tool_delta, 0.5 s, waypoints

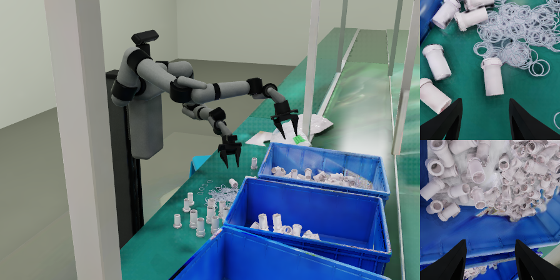R 312 577 1639, 29 92 -26, 96 -28 7, 43. L 99 769 1790, 14 71 -69, -99 5 -15, 42. Camera 848, 0 34 94, 100 0 0

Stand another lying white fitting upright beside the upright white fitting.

R500500500500500500501 L493509554505524488501
